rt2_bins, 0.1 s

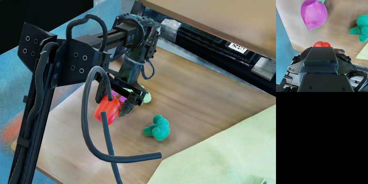R 327 87 80, -52 13 -84, 11 -97 -22, 44. Camera -109 -289 646, 59 43 -68, 59 -81 0

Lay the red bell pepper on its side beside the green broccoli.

0 126 125 122 121 136 124 255
